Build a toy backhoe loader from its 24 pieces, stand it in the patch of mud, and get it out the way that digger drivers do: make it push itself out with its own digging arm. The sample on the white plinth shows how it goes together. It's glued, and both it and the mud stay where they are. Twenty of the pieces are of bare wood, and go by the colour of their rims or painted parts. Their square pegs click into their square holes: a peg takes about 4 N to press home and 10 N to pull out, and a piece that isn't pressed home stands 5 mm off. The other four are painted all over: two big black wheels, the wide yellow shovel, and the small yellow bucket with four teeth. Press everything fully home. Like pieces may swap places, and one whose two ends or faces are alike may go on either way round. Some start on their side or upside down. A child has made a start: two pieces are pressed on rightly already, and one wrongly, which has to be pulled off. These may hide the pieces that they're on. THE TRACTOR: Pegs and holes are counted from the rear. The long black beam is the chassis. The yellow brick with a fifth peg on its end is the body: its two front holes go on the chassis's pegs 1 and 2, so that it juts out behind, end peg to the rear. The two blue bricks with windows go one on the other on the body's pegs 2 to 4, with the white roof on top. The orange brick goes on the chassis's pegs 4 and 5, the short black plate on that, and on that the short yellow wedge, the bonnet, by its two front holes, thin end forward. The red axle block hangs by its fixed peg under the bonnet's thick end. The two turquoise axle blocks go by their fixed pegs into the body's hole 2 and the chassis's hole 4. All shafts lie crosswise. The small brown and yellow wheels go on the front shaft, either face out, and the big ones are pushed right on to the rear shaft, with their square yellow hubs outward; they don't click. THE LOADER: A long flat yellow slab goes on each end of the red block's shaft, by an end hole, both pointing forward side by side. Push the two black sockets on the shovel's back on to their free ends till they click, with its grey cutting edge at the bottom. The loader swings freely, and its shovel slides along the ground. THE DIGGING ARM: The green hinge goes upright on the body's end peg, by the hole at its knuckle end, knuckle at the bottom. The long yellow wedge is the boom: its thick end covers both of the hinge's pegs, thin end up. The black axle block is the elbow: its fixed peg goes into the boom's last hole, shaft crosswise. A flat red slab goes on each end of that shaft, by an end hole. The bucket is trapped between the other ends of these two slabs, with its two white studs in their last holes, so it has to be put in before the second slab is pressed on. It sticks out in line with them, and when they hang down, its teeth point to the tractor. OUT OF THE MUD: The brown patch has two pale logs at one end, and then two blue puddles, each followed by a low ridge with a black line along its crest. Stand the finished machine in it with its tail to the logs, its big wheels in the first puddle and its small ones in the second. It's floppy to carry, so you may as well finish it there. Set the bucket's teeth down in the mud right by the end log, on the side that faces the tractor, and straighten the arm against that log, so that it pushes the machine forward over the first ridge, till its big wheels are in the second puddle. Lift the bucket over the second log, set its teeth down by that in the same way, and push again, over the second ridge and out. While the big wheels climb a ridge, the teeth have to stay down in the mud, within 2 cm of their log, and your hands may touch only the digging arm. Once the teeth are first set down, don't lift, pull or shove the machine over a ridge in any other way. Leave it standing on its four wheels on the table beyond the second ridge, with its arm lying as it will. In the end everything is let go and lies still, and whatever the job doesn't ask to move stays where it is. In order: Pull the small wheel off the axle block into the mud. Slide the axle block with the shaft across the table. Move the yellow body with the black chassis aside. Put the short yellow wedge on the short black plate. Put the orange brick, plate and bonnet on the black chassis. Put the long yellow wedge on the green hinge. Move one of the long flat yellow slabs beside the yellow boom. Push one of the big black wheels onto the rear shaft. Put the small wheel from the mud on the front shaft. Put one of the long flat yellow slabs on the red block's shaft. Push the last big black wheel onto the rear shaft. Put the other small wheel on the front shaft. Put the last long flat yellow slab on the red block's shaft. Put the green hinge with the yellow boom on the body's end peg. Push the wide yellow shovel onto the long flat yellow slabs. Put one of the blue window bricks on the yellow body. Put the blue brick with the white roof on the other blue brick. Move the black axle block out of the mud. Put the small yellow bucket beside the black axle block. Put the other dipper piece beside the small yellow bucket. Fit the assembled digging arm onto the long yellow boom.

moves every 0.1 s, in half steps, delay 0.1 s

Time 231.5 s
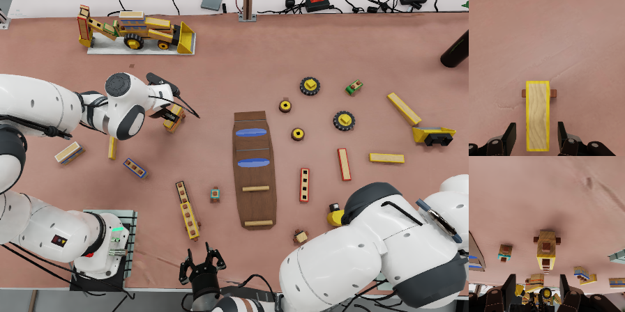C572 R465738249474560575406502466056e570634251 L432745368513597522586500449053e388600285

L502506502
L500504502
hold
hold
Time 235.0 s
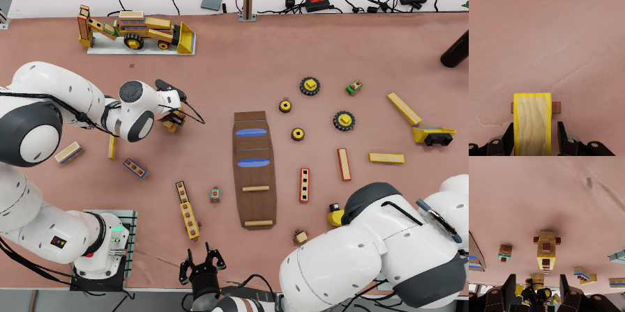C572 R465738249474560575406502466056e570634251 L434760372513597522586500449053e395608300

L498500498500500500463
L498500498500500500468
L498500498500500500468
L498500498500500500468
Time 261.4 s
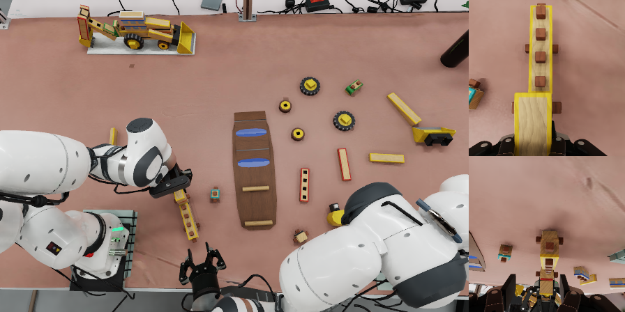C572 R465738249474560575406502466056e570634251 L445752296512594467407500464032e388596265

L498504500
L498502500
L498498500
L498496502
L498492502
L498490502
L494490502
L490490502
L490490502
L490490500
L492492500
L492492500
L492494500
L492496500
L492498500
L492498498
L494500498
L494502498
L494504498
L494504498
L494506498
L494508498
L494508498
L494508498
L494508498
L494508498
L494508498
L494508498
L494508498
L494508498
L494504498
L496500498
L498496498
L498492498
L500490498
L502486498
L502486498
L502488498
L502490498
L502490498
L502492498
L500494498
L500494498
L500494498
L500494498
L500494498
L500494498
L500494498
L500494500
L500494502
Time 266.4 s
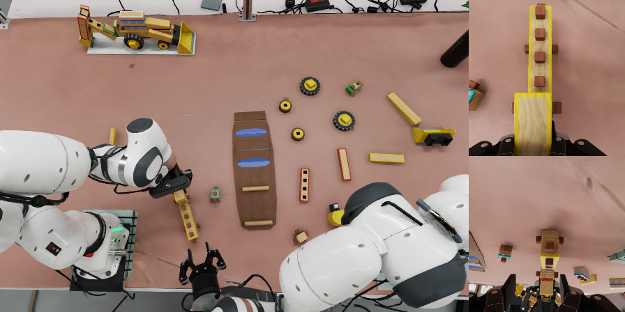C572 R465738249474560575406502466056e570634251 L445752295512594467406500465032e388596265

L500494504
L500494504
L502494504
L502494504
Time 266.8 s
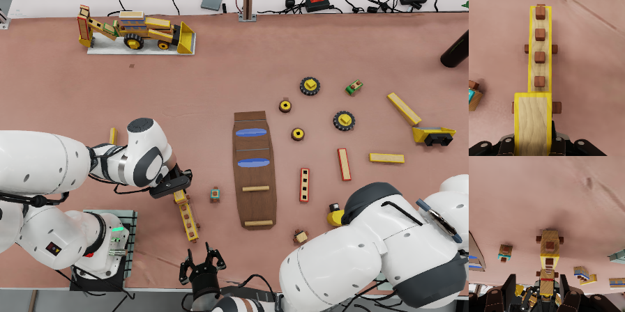C572 R465738249474560575406502466056e570634251 L445752295511594466406499465032e388596265

L500496502
hold
hold
hold
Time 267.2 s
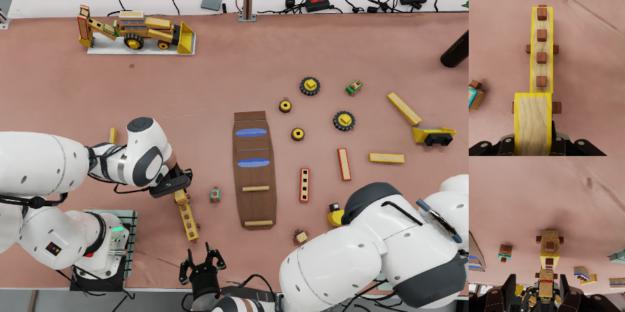C572 R465738249474560575406502466056e570634251 L445751295512594467406499465032e387596264

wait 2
L496500498
L492500496
L490498496
L488496494
L492496496
L494498498
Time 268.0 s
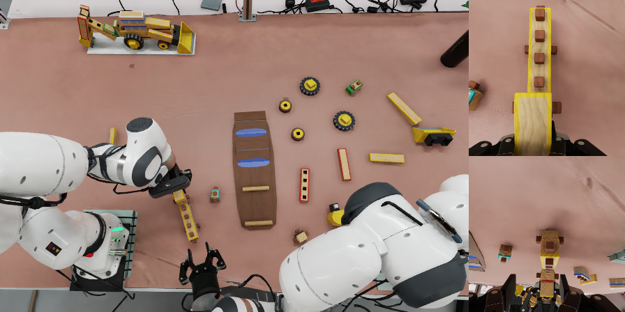C572 R465738249474560575406502466056e570634251 L444751295511594466407499465032e387596264

L496500498
L496502498
L498504498
L498504498
L500504500
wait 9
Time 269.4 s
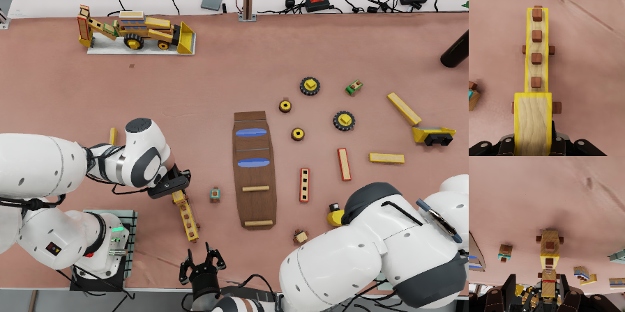C572 R465738249474560575406502466056e570634251 L444751295511594467407499465032e387596264

L502502500
L502504498
L502504498
L502504498
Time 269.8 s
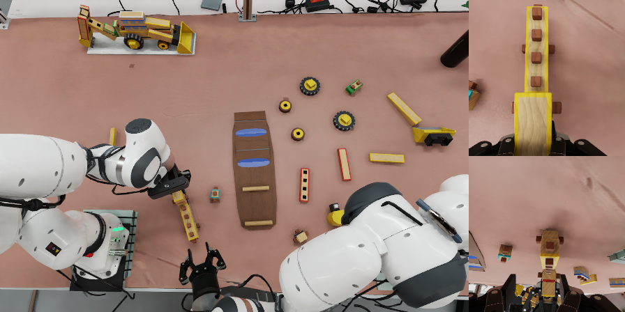C572 R465738249474560575406502466056e570634251 L444751295511594467406499465032e387596263

L502506498
L502506498
L502508498
L502508498
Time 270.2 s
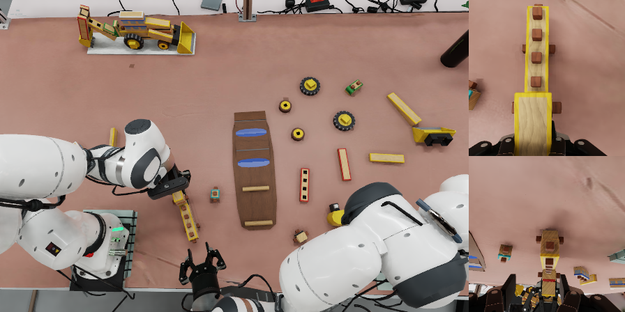C572 R465738249474560575406502466056e570634251 L444752295512594468407499464032e387596263

L502508498
L502510498
L504510498
L502512498
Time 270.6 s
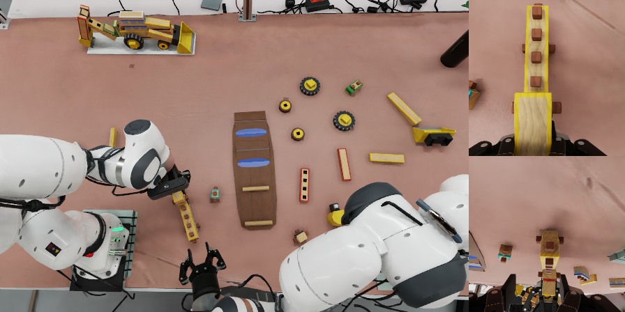C572 R465738249474560575406502466056e570634251 L443752295512594468407499464032e387596263

L504512498
L504512498
L504512498
L502512498
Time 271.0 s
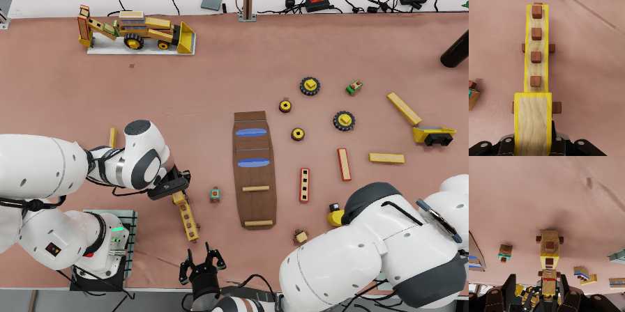C572 R465738249474560575406502466056e570634251 L444752295512594468407500464032e387596264

L502514498
L502514498
L502514498
L502514498
L502514498
L502514498
L502514498
L502514498
L502514498
L502510498
L502508498
L502504498
L502502498
L502500500
L500496500
L502496500
L504496498
L504496498
L504496498
L504498498
L504498498
L504500498
L504502498
L504504498
L504504498
L504506498
L504508498
L504508498
L504510498
L502510498
L504510500
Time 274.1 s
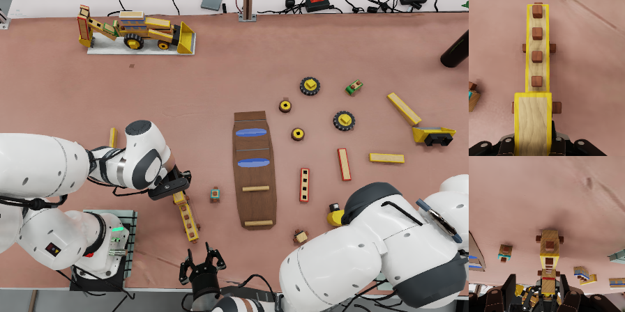C572 R465738249474560575406502466056e570634251 L444753294512594467406500465032e388596265

L504508502
L504508502
L504506504
L504506504
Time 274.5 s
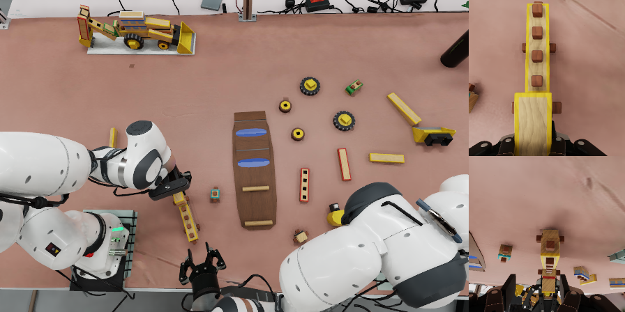C572 R465738249474560575406502466056e570634251 L444753294512594467406499465032e388596265

L504504504
L504502504
L502502504
hold
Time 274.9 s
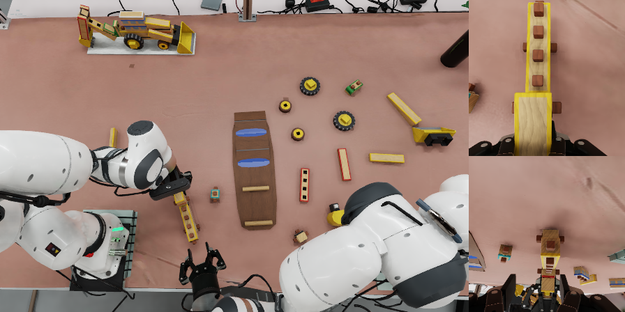C572 R465738249474560575406502466056e570634251 L444754294512594467406499465032e389596266

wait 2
L498504502
L496508500
L496512498
L494514496498500502490
L492516494
L490518494
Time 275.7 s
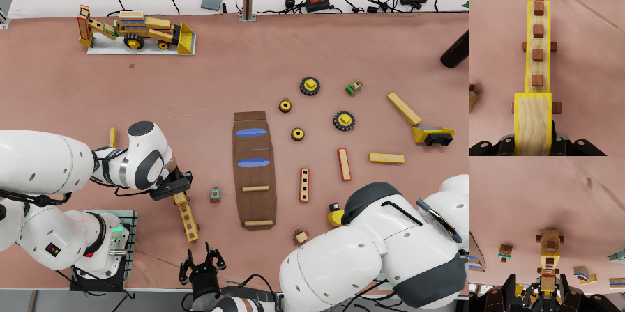C572 R465738249474560575406502466056e570634251 L444754294511594467406499465032e389596267

L488520492
L488522490
L486522488
L484526486496500504490
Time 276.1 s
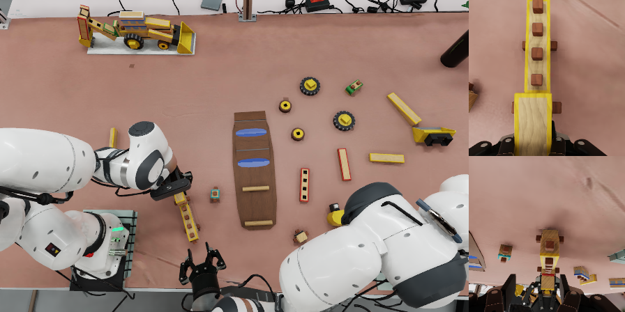C572 R465738249474560575406502466056e570634251 L444755294511594467406499465032e390596268

L482528486
L482530484496502504490
L482530484496502504490
L482530484496502504490
L482530484496502504490
L482530484496502504490
L486524488
L490518492498500502490
L494514496
L498508498500500500490
L498506500
L500504502
L500504502
L500504502
L500504502
L500504502
L500504502
L500504502
L500504502
L500504502
L500488502
L500472504
L494458530500490498490
L485444554500480500490
L484446546498482500490
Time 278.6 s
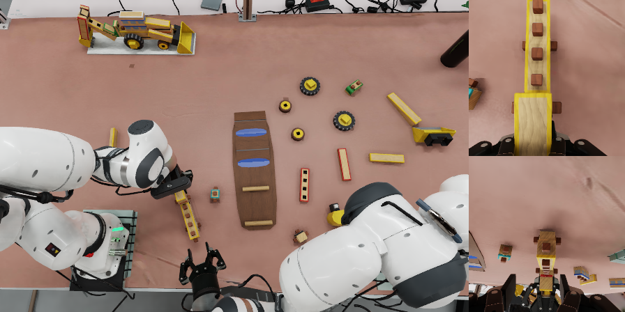C572 R465738249474560575406502466056e570634251 L445754295512594467407499464032e390596268

L475450556498478500490
L473456564498474502490
L469460574498468502490
L473464556496474502490
